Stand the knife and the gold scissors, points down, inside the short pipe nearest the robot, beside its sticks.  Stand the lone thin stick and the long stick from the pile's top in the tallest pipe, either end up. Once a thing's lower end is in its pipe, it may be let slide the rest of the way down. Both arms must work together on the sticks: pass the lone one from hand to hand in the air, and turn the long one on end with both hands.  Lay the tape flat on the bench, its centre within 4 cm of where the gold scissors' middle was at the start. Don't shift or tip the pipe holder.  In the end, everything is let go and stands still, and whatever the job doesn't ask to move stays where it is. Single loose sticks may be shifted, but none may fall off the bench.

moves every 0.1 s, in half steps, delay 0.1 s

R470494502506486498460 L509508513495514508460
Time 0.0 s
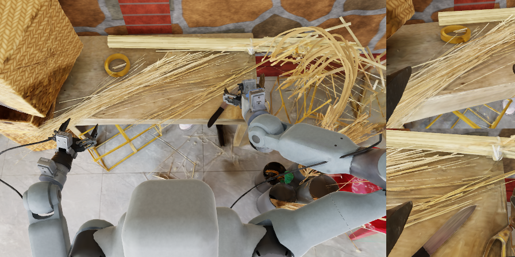C569 R542758393487558581599499517102e616669286 L406760362523526594597499476102e400771209

R440488504510470493460 L518514527491528515460
R430490498510464493460 L516518533487532519460e375430548
R434490498511466491467 L514522531485530519460e375412550
R438492496511466491479 L514526527483528519469
R435490492511464491490 L516526525481528519482
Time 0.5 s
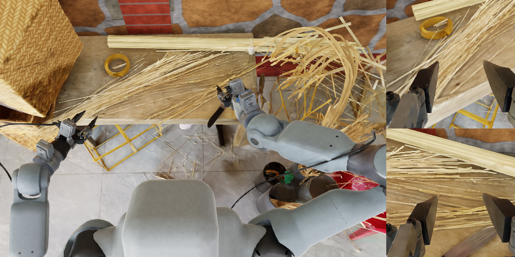C569 R526754392468551580590490543047e614668289 L411763368540539583588508453042e377757219

R439488490511466491500 L518518527481528519494e407392578
R439488488511464491500 L516514525481526519500e413374582
R443488486511464491500 L513520521479524521500
R449490485511466491500 L515520519477524521500
R453490483509468489500 L515512519479522521500
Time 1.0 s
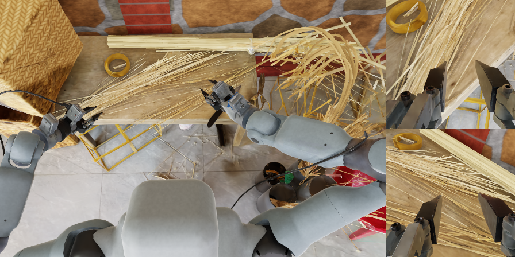C569 R509751389446546570570478568041e611665291 L416767374549560563572512431030e357730240

R459490483509470489500 L513510519481520521500
R463488482509472491500 L515510515481518521500
R467488482509474491500 L513510515481516521500
R471488484509476491500 L515510513481516521500
R473490484508478494500 L515512511483514521500
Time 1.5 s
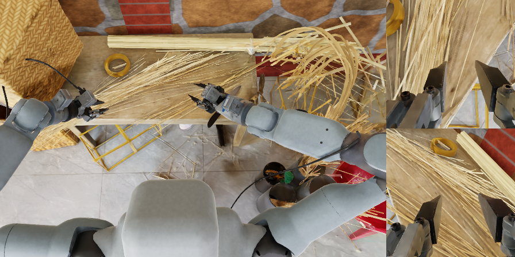C569 R499749383433547557547467582041e608662293 L422769378546578542556511418030e354695263

R477490483508478494500 L517506513485514519500
R477490483509478491500 L519504511485514517500
R479488485509480491500 L519502513487510517500
R479490481508480494500 L521504511487510517500e558426568
R481490483508480494500 L523504509487510517500e568424568
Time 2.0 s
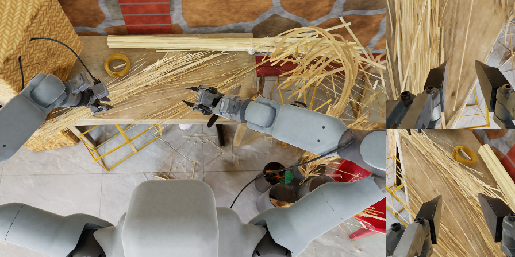C569 R492747377425548546527458587041e606660294 L427771381536590526544508411030e364675283

R483492483507480492500 L515504509487510519500
R485490483507480492500 L519502509487508519500
R485490483508482494500 L525502510487508519500
R487490487508484494500 L529500510489508517500e582450555
R489492487506484494500 L525502510491508517500e585450549
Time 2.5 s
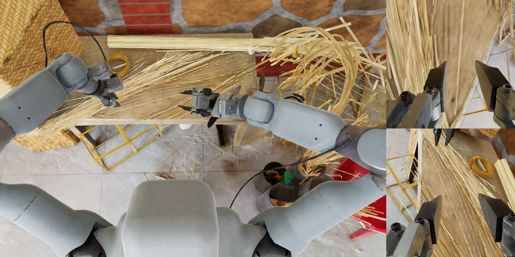C569 R488746372422551535508452587041e603657295 L433772382523597512535503407030e381661298

R491492489506486494500 L514504507493506516500
R491494491506488496500 L516502507493504514500
R491494489504488496500 L518502503493504512500e572470530
R493496490504490496500 L520500505495504512500e578468527
R494494492506492496500 L508500505497504512500
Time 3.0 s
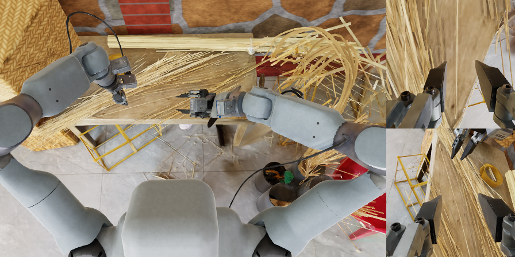C569 R486745368420554528496449586041e601655295 L439772384510599504530501405030e399653308

R494494492504492496500 L510500505497502510500
R496496494502494498500 L512502503497502508500e555484515
L514500501496502506500e559482512
L504498502497502508500
L504498504497502508500
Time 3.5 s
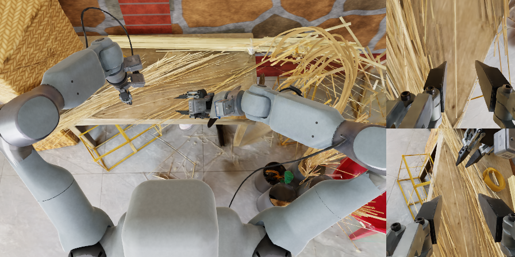C569 R485745367420555525491448585041e600655295 L442772384502600501528500404030e413649312

L504500504
hold
hold
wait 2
L500514500
L500530502
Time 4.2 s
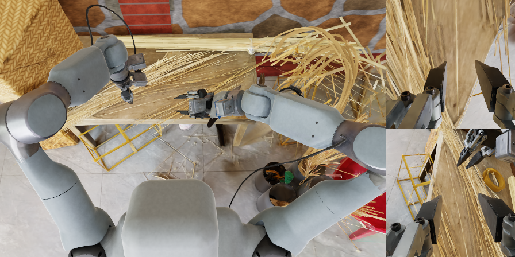C569 R485745367420555525491447585041e600655295 L443773385500600500527500404030e416649314

L500534500
L502532500
L502528502
L502528500500498498500
L502524502e510504507
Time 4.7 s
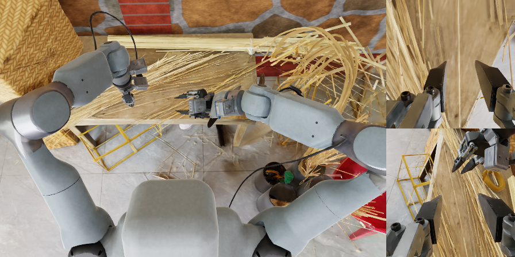C569 R485745367420555525491447585041e600655295 L442780385499600500527500404030e416652317

L502522500e512504507
L498520500
L500518500
L500512500
L500508500
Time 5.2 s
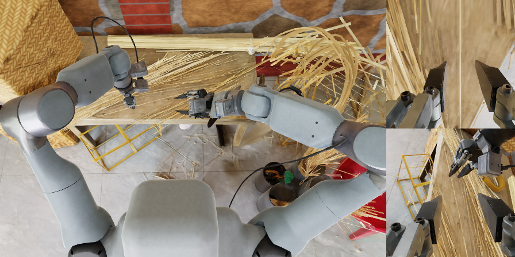C569 R485745367420555525491447584041e600654295 L442785385500600500528500404030e417654319

L500510502
L502512500
L502512500
L502510500
L502512500
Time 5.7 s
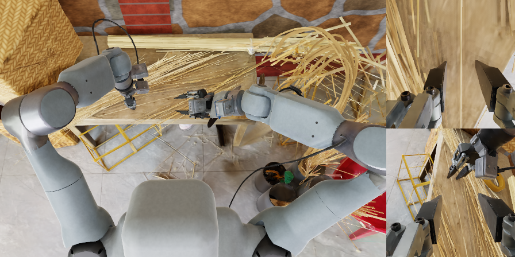C569 R485745367420555525491447584041e600654295 L442788385500600500528500404030e417655320

L502508500
hold
hold
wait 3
L500506500500500500470
L500508500500500500470
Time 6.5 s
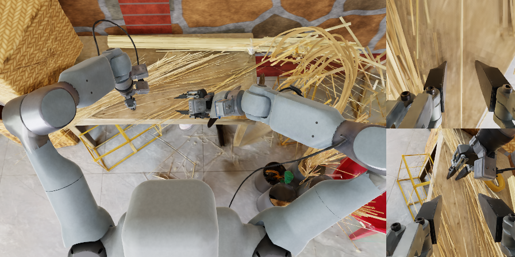C569 R485745367420555525491447584041e600654295 L442789385500600500528500404025e417655320

L500506500500500500481
hold
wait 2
L500474500
L500446500
L498428502
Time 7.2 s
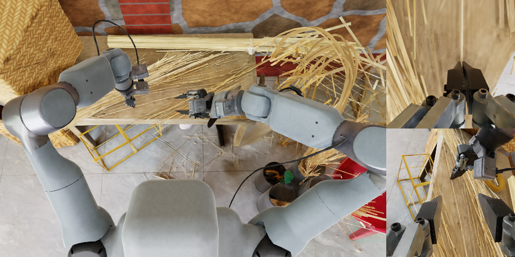C569 R485745367420555525491447584041e600655296 L443785385500600499528499404002e417654319

L498428502502504500499
R499500520 L498436498502506500499
R497502540 L498440496502506500499
R497502548 L498448492500508500499
R499502544 L498452492500508500499
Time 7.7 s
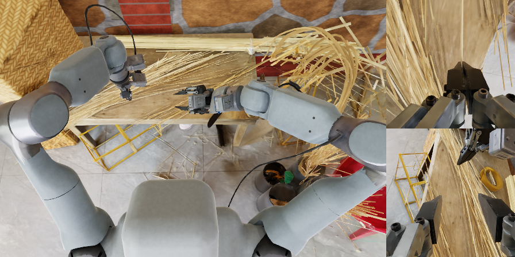C569 R485745372420555525490447584041e598655298 L442771384500600500524500403002e417647312

R497504540 L498458492500506500499
R496504538 L500460494502506500499
R492508531 L498464494500506502499
R488508529 L498466492500506500499
R485512519 L500468496502506500499e487492485
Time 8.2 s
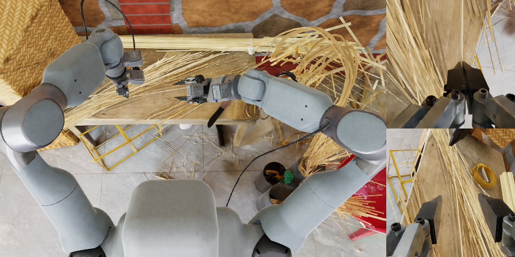C569 R483746381420555525490447584041e594656304 L442762382500600499518499402002e417642307

R485512517 L498470496e485494485
R483512511 L502474496500504500499
R483510509 L502474496
R484510507 L502476498500504500499
R486512507 L500476498
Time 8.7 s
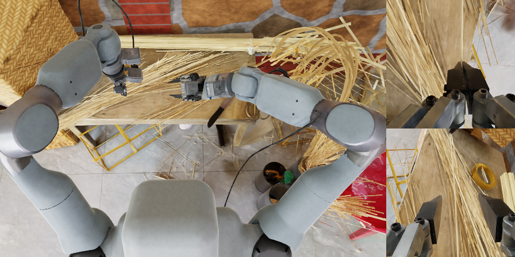C569 R479748384420555525490447584041e590657309 L442756381500600499515500401002e416641304

R488510505 L500480498502504500499e487498491
R490510505 L500480498e487498491
R490508505 L502484496
R490508505 L502484498500502500499
R492508504 L500484498
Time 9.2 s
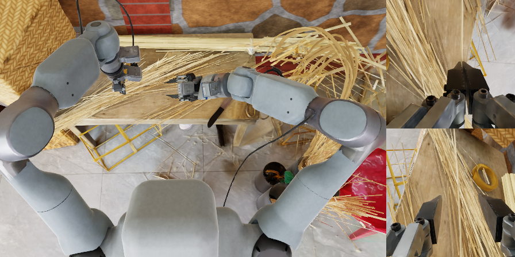C569 R476750385420555525490447584041e588658311 L441752380500600500512500401002e414640302

R492508504 L500484498500502498499
R496506502 L500488500
L500494502
L500496500
L500496500
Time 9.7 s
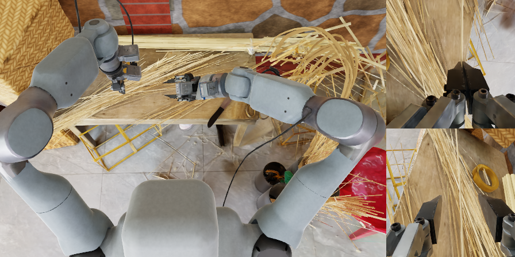C569 R475751385420555525490447584041e587658312 L442750380500600500511500401002e414639302

L500496500
hold
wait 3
R500500500500500500460
R500500500500500500460
R500500500500500500472
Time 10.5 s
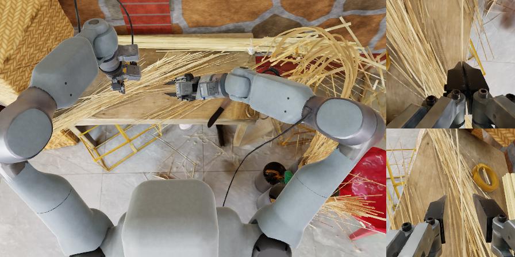C569 R475751385420555525491447584019e587658313 L442750380500600500511500401002e414639302

R500500500500500500491
hold
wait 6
L500500500500500500523
L500500500500500500523
L500500500500500500517
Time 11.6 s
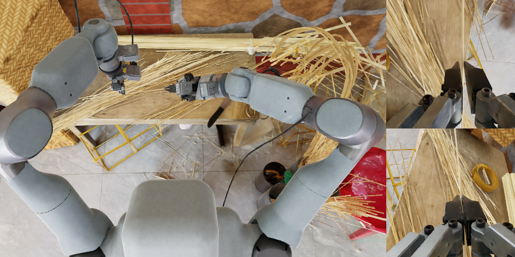C569 R475751385420555525491447584003e587658313 L442750380500600500511500401012e414639302

L500500500500500500505
hold
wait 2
L498486502
L496474504
L495466510
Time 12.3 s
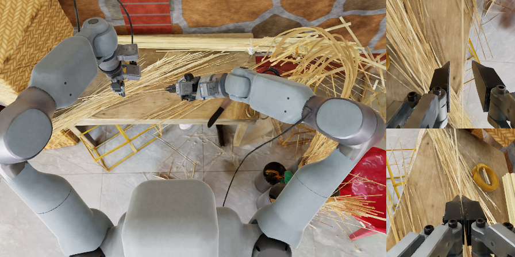C569 R475751385420555525491447584003e587658312 L441748380501600499511499401023e414639301

L491466511
R527496488501498488498 L475478514500492502500
R553494475501494478498 L461490514500486502500
R562486472500494474498 L455502513500484500500
R566488472500496474498 L451508513500482500500
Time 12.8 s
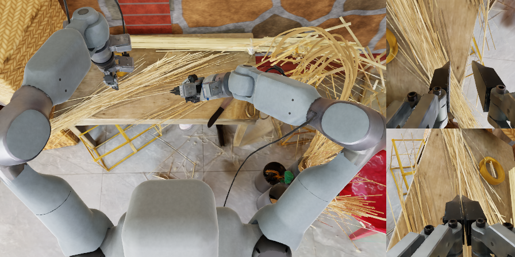C569 R482751382426563523483449584003e588654308 L436742383500600500517500401023e414639300

R564486472502496476498 L449510513500480500500
R564486470500496476498 L453510513500482500500
R564486468498498476498 L451512513500482500500
R564484470501498478498 L451514513500480500500
R562484470501498478498 L451522513500482500500
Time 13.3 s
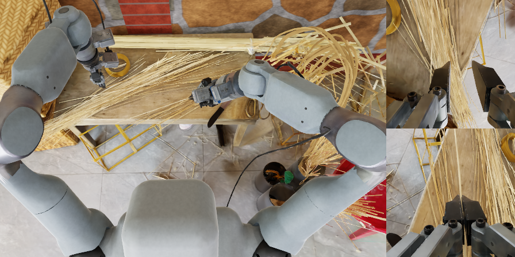C569 R499748374441578520469455583003e589645295 L423745386500600500532500405023e410641302

R562484470499500478498 L455528513500484498500
R562482470499500478498 L462536508498486498500e505510516
R562482468499500478498 L470540506498488500500e513508517
R562480468499502480498 L478542503500492502500
R562482466501502480498 L488540503
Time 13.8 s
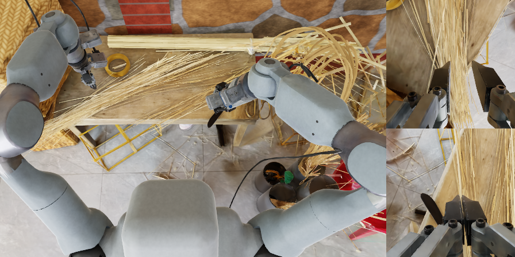C569 R515744366457588519460463584003e589638282 L414752389500600500543500410023e409644305

R560482466501502480498 L494540496
R560480464499502480498 L498538496e511508515
R560478466499502482498 L502534496e515504515
R560478466499504482498 L498532498
R560478464499504482498 L500530498
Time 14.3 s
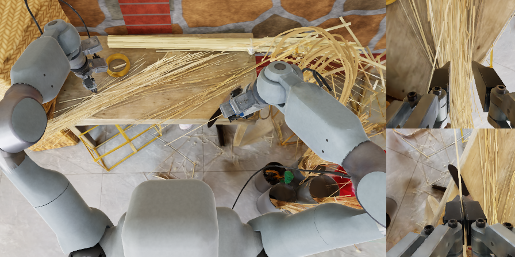C569 R530740357473595518456471585003e589634269 L412761390500600501545501410023e409646307

R558478464499504482498 L502528496
R558478464499504482498 L502524496
R558478464499504482498 L502524498
R558476462499506482498 L502522498e513504511
R558476462499506482498 L504520498e513504511
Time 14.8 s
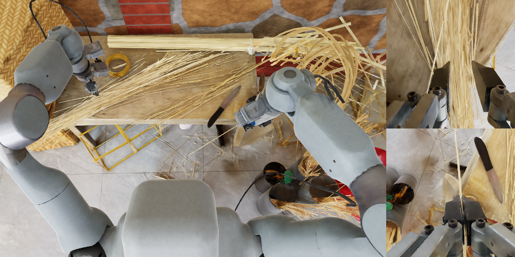C569 R545734347489598517455480587003e587632256 L412766389500600501545501411023e409648309

R558476462499506482498 L498518496
R558476462499508484498 L500518498
R556474462499508484498 L502516498
R556474460499508484498 L502514498
R556474460501508484498 L502514498
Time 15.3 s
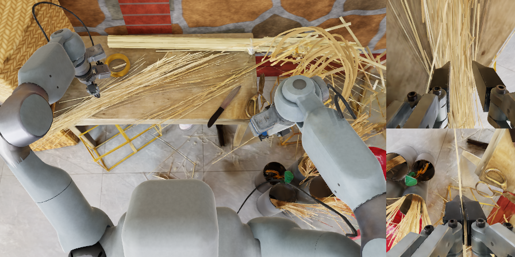C569 R560728337505599516458488590003e584631243 L412770389500600501545501410023e410649311

R556474460501508484498e460492444 L502514498
R556474460499508484498e449490447 L502510498
R556474460499508482498 L504506498
R556472460501510484498 L504504498e510498503
R554472461501510484498 L502502498e512498503
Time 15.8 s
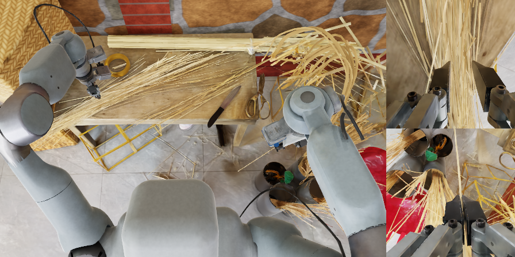C569 R576721326523596514464495593003e575630229 L413772389501600501545500411023e410649312

R556472462501510484498e449498455
R554472461501510484498e443498457
R556470460501510484498
R556472462501510484498
R554470465501512484498
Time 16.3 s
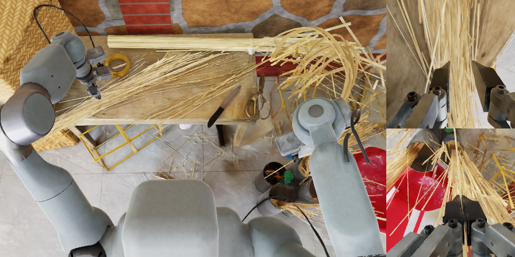C569 R589714318536592513470499595003e567631220 L412772389500600500545500411023e411649312

R554468463501512482498
R558470464503512482498
R558472466503512484498
R560478472501512488498
R565482476499514490498e482498497
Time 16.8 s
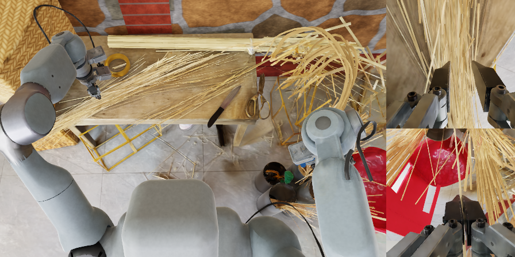C569 R604707309551585509480501598003e562632214 L412772389500600500545500411023e411649312

R567488484499514492498e489492509
R569492490500514494498
R568506494500512498498
R568514498500512500498
R552534497500510500498e510488529
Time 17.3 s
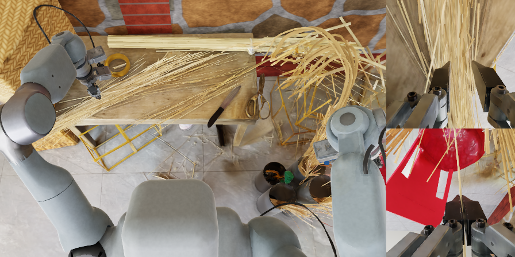C569 R621706306557582503491503600003e562631216 L412772389500600500545500411023e411649312

R538550498500508500498e508490528
R515558491498506500498
R502558494
R496554494
R496550494
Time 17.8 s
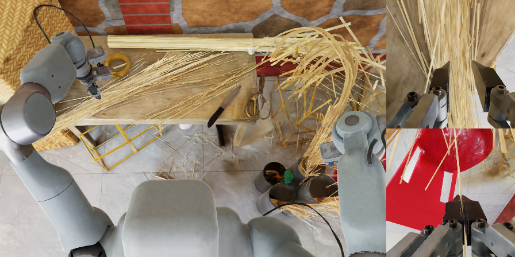C569 R627718306557582500496503600003e565629222 L412772389500600500545500411023e411649312

R496544496
R496540496
R496536496e526506506
R496534496e528508506
R494532498
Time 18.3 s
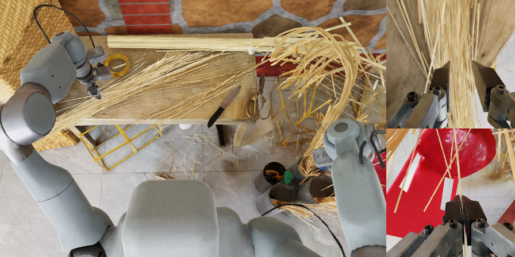C569 R627728305557582500496503600003e569630224 L412772389500600500545500411023e411649312

R496528498
R498526496
R498524496
R498522498
R498520498e518504507
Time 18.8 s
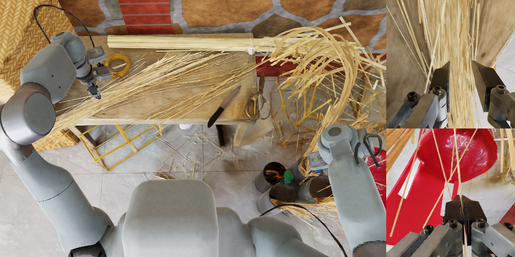C569 R626734305557582500496503600003e572630226 L412772389500600500545500411023e411649312

R498518498e518506505
R498516498
R498514498
R498514498
R498514498
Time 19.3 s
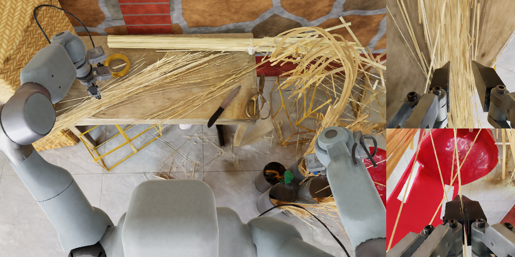C569 R625738305557582500496503600003e575631227 L412772389500600500545500411023e411649312

R500512498
R500508498
hold
hold
hold
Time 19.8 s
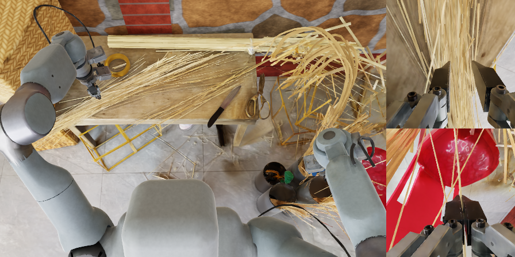C569 R625740305557582500496503600003e576630228 L412772389500600500545500411023e411649312

R500500500500500500538 L500512500
R500500500500500500538 L500522500
R500500500500500500530 L502530498
R500500500500500500511 L502530498
L502526498
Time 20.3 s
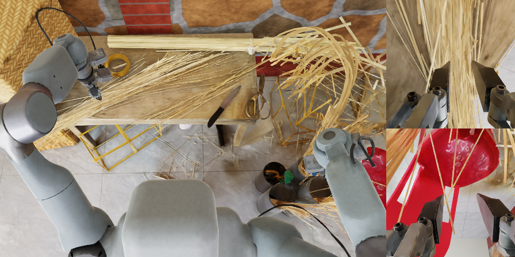C569 R625740305557582500496503600039e576630228 L412776389500600501545501410023e411650313

L502524498
L502522498
L502522498
L500522498
L502520498
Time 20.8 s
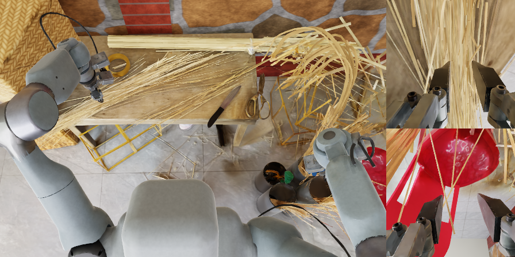C569 R625740305557582500496503600039e576630228 L412781389500600501545501410023e411653315

L502512498
L502510498
L500510498
L500514498
L502514498
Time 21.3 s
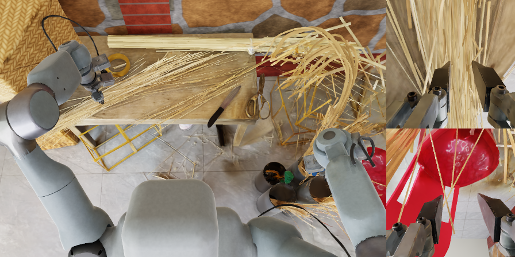C569 R625740305557582500496503600039e576630228 L412783389500600500545501410023e410654316

L502512498
L500512498
L500510498
L502506498
L502504498
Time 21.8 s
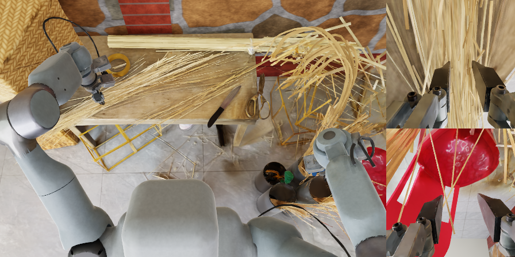C569 R625740305557582500496503600039e576631228 L412785389500600501545501410023e410655317

L502504498
L502504498
L502504498
L502504500
L502504500
L502504498
L500504498
L500504498
L502504498
L502504498
R475502514500496506500 L500506498498498500476
R448502527499490512500 L500508498498498500477
R438500534499486514500 L500506498500500500486
R440498538501488514500 L498504500
R443498542503488514500 L498504500
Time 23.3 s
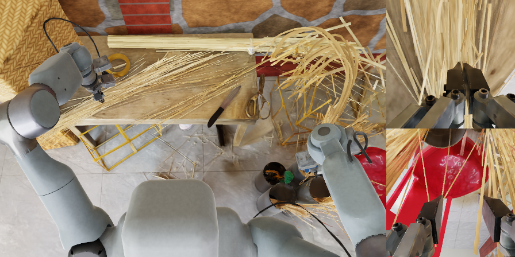C569 R615740310550587503489503599039e578631229 L413786389501600500545500411003e410655317

R445496546503488514500e505498514 L496502500
R447496547505488514500e505496518 L502474496
R449496551505488514500 L508446494
R447498549505490514500 L516428493500502502498
R447500549505490514500 L522426495500506502498
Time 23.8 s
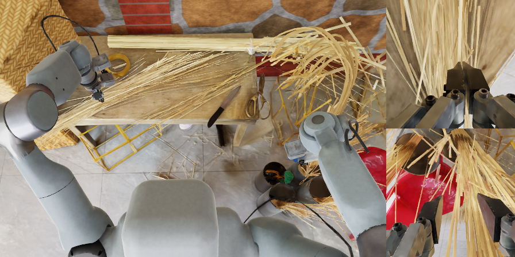C569 R601740321538592510479498598039e581631233 L414780388501600500545499411003e410652314

R447502547505490516500 L533438490500512502498
R445504548505490516500 L539444489502516502498
R445504548505490516500 L545452487500518500498e506476476
R443506546503488516500 L541458489500516500498e501482480
R443508544503490518500 L540464491500514500498
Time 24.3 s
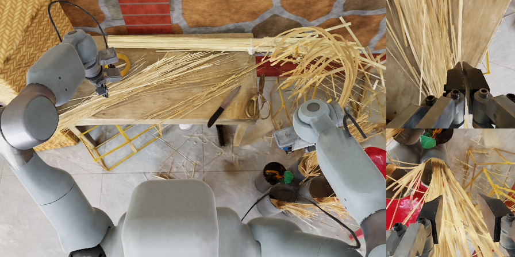C569 R587742333523596516472491595039e586633240 L423766385500600500534500406003e414644308

R443508542503492518500 L535464490500512500498
R443508542503492518500e508500534 L532468492500512500498
R441506542505490518500e506500536 L528470492500512500498
R442506540503492516500 L526472492500510500498e491494487
R440508538503492518500 L524474494502508502498e487496489
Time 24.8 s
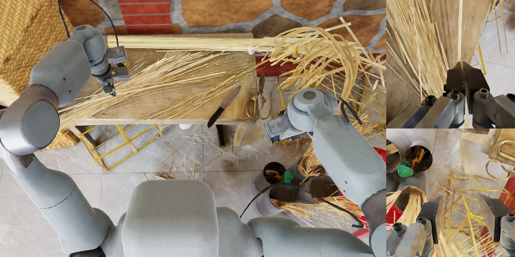C569 R571744343506598521466483593039e590634248 L431759383500600499524499403003e416641305

R438508538503492518500 L524476494502508500498
R438506536503492518500 L522478495500508500498
R438506538503492520500 L516480495500506500498
R438506536503494520500 L516482497500506500498
R436504534503494520500 L514482497500506502498
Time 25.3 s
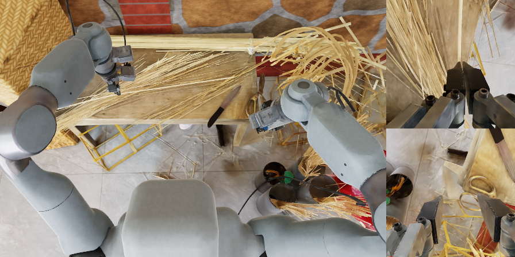C569 R556746352489597523464474590039e594636258 L437755381501600500518500402003e415640303

R436504534503494520500 L514484497500506502498e490500495
R436504534501496520500 L512484497502506500498e486502495
R436502532501496520500 L512486497
R436500532503494520500 L508488498500504500498
R436500532503494520500 L510486499
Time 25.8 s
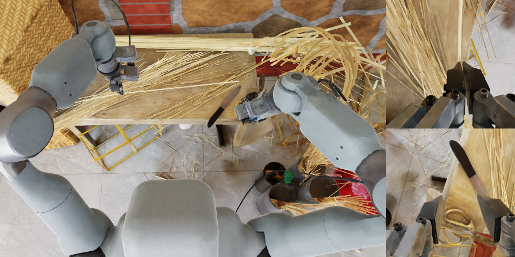C569 R539748361471592524465466587039e597640269 L440752380501600500513500401003e414639302

R434500530503496522500 L508486499500504502498
R434500530501496522500 L508486499
R436498528501496522500e497512542 L504490502e490502499
R436496530503498522500 L500494502e486504499
R436496528501498520500
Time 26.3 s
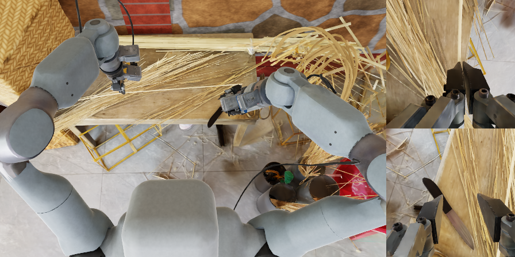C569 R522748368452584525470457585039e598644279 L442750380500600500511500401003e415639302

R434496526501496522500
R434494528502498524500 L498496500
R434494526500498524500 L498496500
R436492526501498522500
R440490526501500522500
